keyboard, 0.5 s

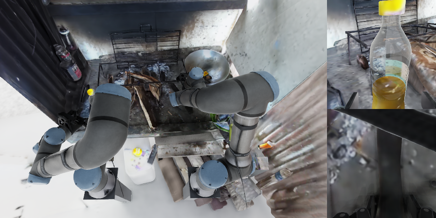R 156 1000 740, -13 97 20, 83 0 56, 52. L -425 859 517, 38 31 87, 91 6 -42, 87. Camera 1016, 1 85 53, 100 -1 0

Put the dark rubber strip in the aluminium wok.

R> x27
